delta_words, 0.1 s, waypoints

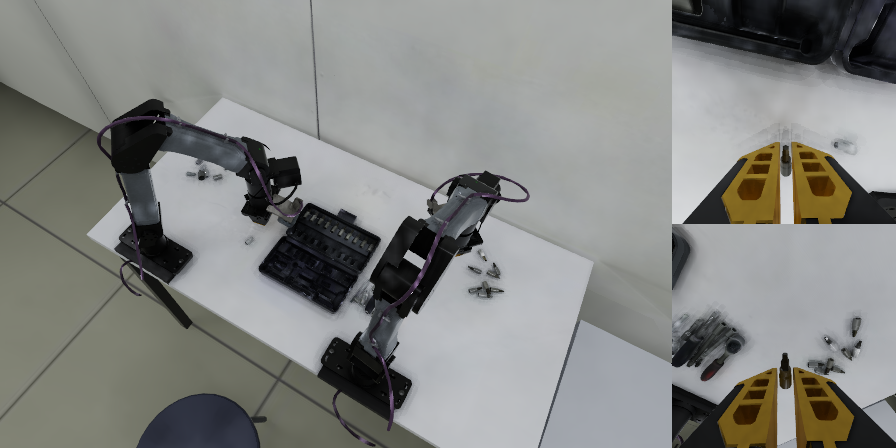R 262 933 490, 0 100 1, 96 -1 28, 11. L -191 1007 639, -4 100 2, -33 0 -95, 6. Camera 1035, 0 85 52, 100 0 0

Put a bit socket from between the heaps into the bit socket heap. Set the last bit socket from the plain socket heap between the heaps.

R right 43 down 2 near 13 tipaway 1 cw 2 close 11 L right 9 down 14 near 5 tipnear 1 ccw 1 tipright 2 close 6
